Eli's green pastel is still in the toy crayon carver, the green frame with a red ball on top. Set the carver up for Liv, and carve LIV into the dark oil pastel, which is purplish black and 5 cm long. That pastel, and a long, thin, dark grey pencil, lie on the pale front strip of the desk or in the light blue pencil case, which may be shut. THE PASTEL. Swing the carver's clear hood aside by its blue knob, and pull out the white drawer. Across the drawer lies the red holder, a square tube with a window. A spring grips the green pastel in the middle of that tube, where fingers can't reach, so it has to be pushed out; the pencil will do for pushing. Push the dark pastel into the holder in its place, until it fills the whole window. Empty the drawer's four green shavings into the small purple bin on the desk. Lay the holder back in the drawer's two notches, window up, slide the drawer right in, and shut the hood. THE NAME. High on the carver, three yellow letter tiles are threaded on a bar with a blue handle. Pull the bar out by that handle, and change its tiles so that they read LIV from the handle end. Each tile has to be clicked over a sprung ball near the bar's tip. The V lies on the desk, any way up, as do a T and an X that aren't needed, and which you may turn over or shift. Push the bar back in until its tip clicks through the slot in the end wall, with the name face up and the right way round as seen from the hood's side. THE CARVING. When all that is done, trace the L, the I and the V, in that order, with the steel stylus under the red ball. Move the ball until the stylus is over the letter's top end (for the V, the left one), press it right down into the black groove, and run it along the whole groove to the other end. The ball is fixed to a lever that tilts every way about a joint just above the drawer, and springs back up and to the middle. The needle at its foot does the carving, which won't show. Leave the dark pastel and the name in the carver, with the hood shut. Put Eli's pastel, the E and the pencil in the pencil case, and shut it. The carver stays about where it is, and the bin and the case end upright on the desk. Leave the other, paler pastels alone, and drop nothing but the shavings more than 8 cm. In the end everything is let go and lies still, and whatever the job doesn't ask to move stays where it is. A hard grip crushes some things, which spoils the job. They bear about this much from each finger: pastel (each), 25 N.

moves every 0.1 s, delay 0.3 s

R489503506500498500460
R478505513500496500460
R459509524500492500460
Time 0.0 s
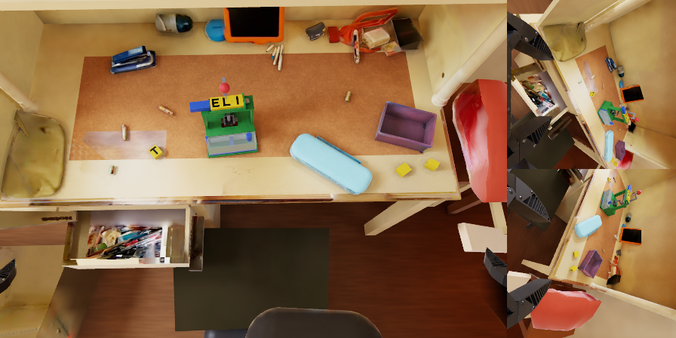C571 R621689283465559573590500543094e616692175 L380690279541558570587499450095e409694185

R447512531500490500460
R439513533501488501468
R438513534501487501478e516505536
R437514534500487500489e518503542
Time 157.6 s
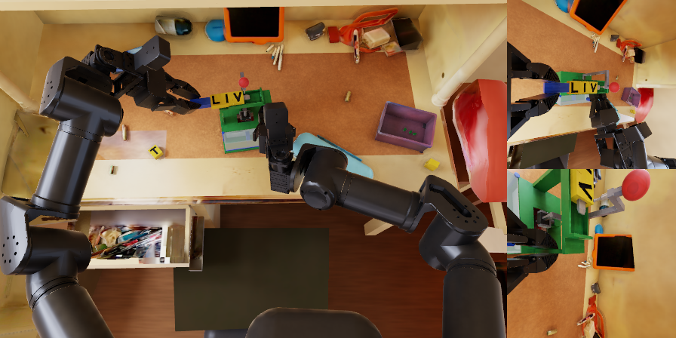C571 R511722370490547587599499512007e592679278 L468699361567573510514500401020e416665271

R490499497 L500501500
R490499497
R490499497
R491499498
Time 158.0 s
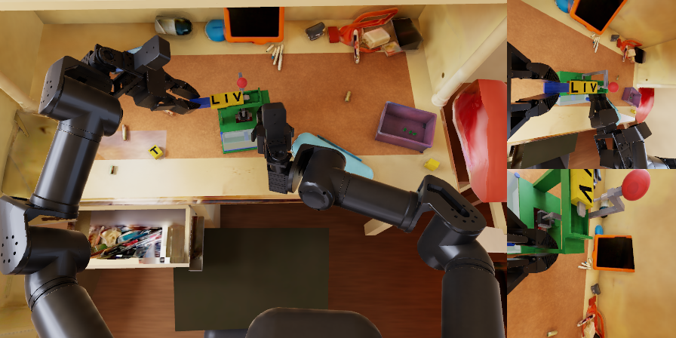C571 R510722370490547587599499512007e591679278 L468699361567574510514500401020e416664271

R490499498
R490499497
R490499497
R490499497 L501500500
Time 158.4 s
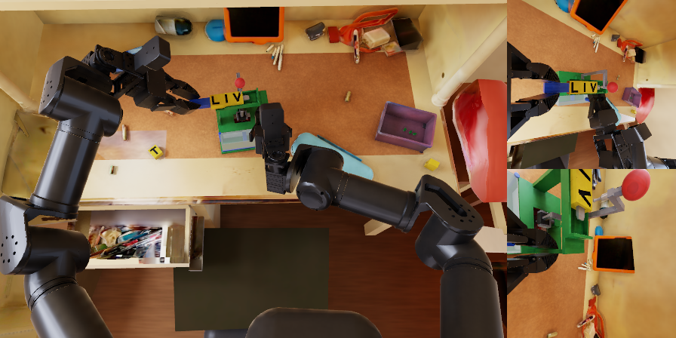C571 R509722370490547587599499512007e590679278 L468700361567574510514500401020e416664271

R490499497 L500500500
R491499497 L500501500
R491499497 L500500500
R490499497 L500500500
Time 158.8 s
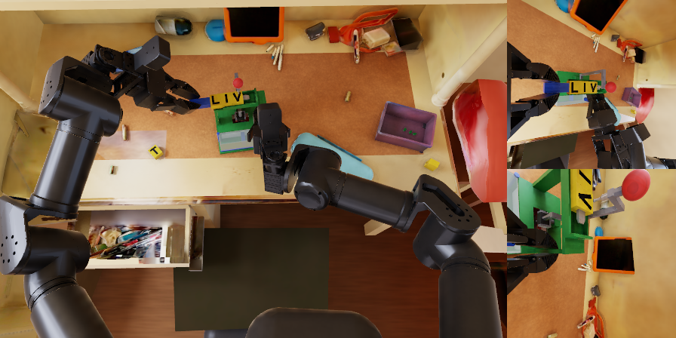C571 R507722370490547587599499512007e589679278 L468699361567574510514500401020e416664271

R489499497 L500500499
R490499497 L500500499
R490499497 L501500500
R490499497 L501501500
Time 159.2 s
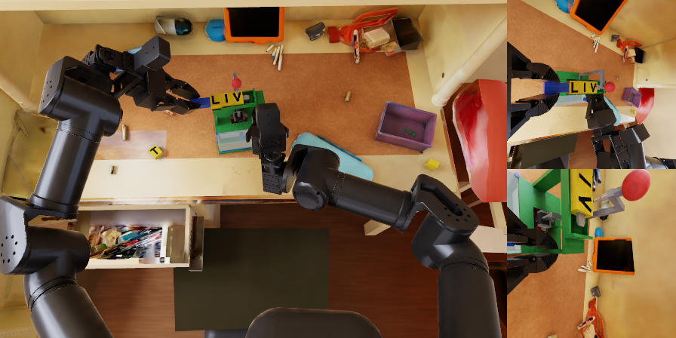C571 R507722370490547588599499512007e588679278 L468699361567574510514500401020e416664271

R490499497
R490499497
R490499497
R490499497
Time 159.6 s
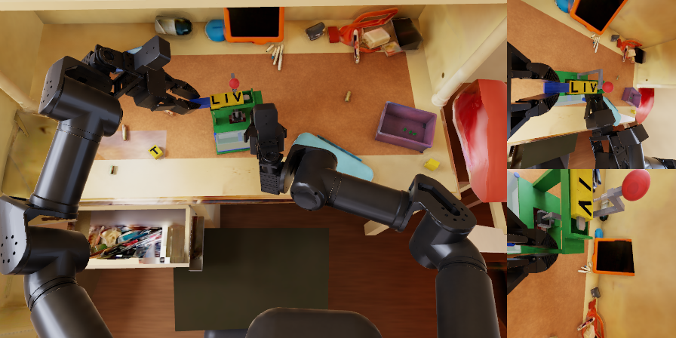C571 R505722370490547588599499512007e587679279 L468699361567574510514500401020e416664271

R490499497
R490499497
R490499497
R489499497
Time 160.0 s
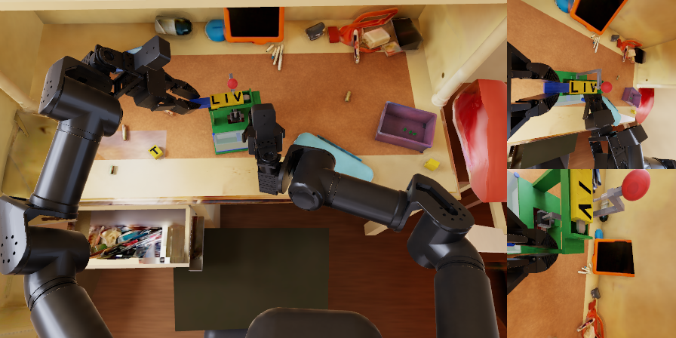C571 R504722369490547588599499512007e586680279 L468699361567574510514500401020e416664271

R489499496
R500500500500500500495
R500500500
hold
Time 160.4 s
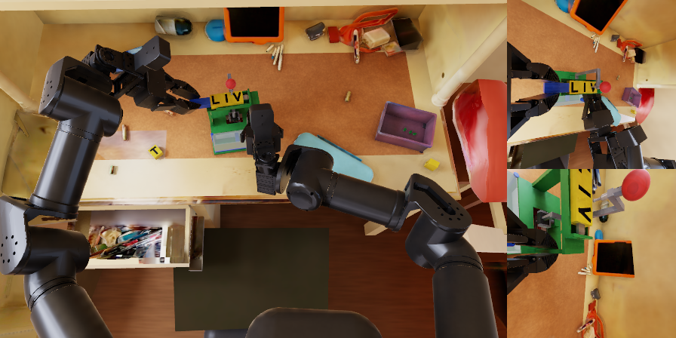C571 R503722369490547588599499512007e585680279 L468700361567574510514500401020e416664270

hold
R495500499 L501500500
R491500497500499501495 L502500500
R488500496
R485500495500497502495
R486500495500497502494
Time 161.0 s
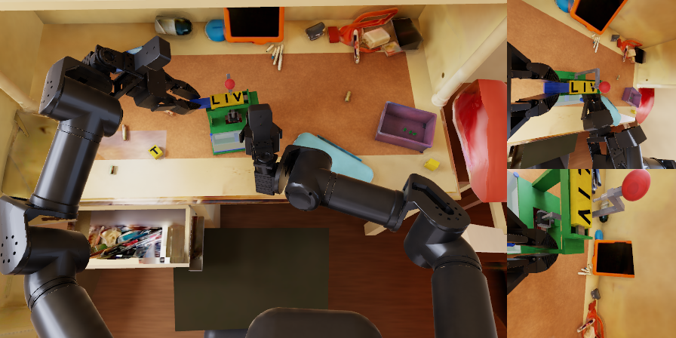C571 R503722369490547588599498512007e585680279 L468700361567574510514500401020e416664270

R489500495
R491500496
R491500496
R491500496
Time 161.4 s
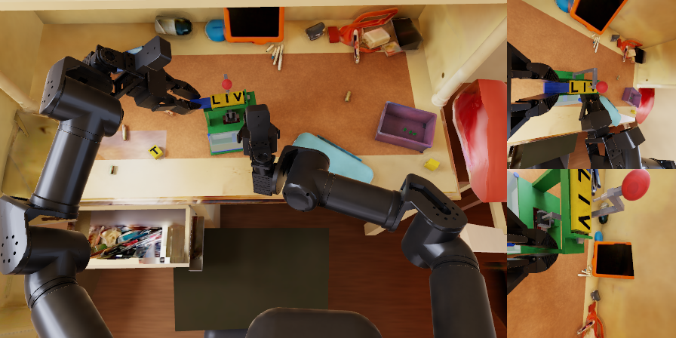C571 R501722369490547588599499512007e584680279 L469700361567574510514500401020e416664271

R491500496
R491500496
R491500496
R493500497 L502500501
R494500497 L503500501
R496500498 L503500502
R497500498 L502500502
R497500498 L502499502
R497500498 L502499502
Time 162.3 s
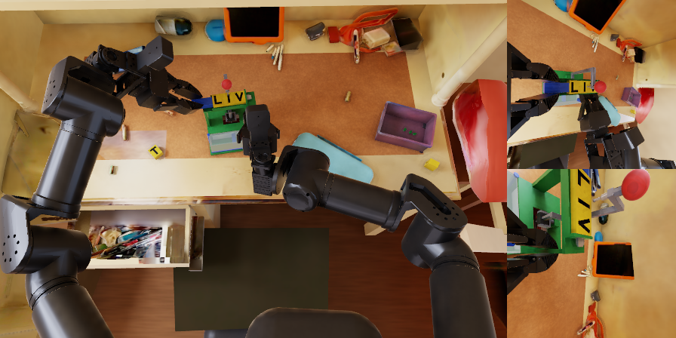C571 R501722369489547588599499513007e584680279 L470700361567573510514500401020e417664271

R497500498 L501499502
R497500498 L501499502
R497500498 L501499502
R497500498 L501499501
R497500498 L501499501
R497500498 L502499502
R498500499500500500523 L501499502
R499500500500500500523 L500499502
R500501500500500500519
R504502501500500499508
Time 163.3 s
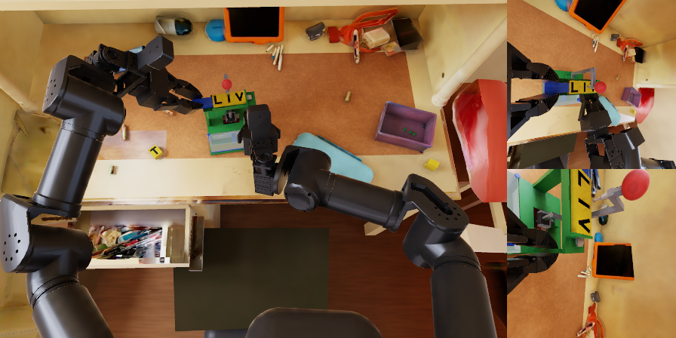C571 R501722369488547588599500513007e584680279 L470700362567574509514500401020e417664271

R506496489
R508490478
R505483467501495500517
R503478462502490501517
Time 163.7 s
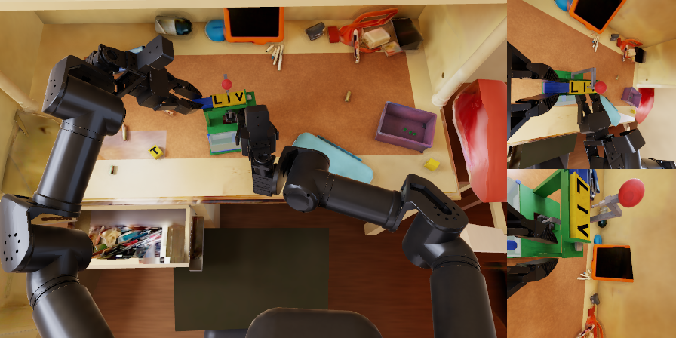C571 R500721368487546588599501514027e585680279 L470700362567574509514500401020e417664271

R499461472506480502513
R491445483509470503505e547480490
R491436503511468504500e540475492
R490438514510469505500
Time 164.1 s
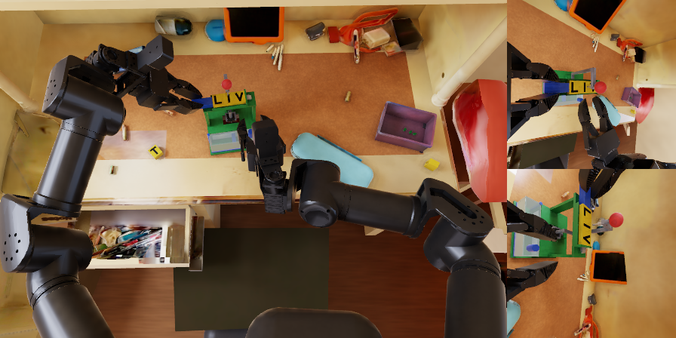C571 R499710353470542586595503532043e598676277 L470700362567574509514500401020e417664271

R495454521508477503500
R501471523506484501500
R503491515503493500500
R507500511e500503499
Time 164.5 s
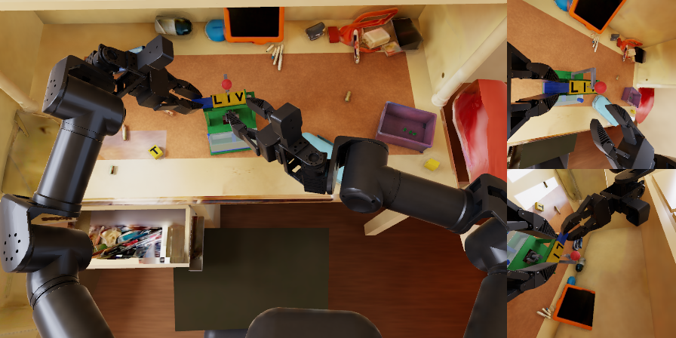C571 R492687354434529570573503568043e609668275 L470700362567574509514500401020e417664271

R505505504
R504505502
R504504502
R504505502
